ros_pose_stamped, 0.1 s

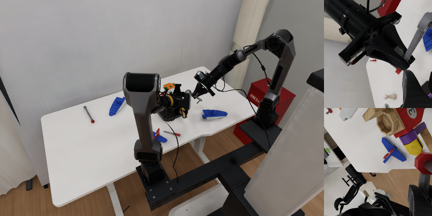R 237 -54 196, 0 78 -63, -50 -54 -67, 9. L 203 16 233, 24 -90 -35, -42 23 -88, 22. Camera -392 449 840, 66 -33 -68, -45 -89 0
right_pose: {position: {x: 0.2370, y: -0.0540, z: 0.1960}, orientation: {x: -0.871, y: 0.235, z: 0.114, w: 0.416}}
right_gripper: {position: 0.0085}
left_pose: {position: {x: 0.2025, y: 0.0158, z: 0.2325}, orientation: {x: 0.251, y: -0.784, z: 0.567, w: 0.026}}
left_gripper: {position: 0.0217}

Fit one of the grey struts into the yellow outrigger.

right_pose: {position: {x: 0.2484, y: -0.0430, z: 0.1965}, orientation: {x: -0.852, y: 0.270, z: 0.123, w: 0.431}}
right_gripper: {position: 0.0000}
left_pose: {position: {x: 0.2024, y: 0.0159, z: 0.2325}, orientation: {x: 0.251, y: -0.784, z: 0.567, w: 0.026}}
left_gripper: {position: 0.0219}
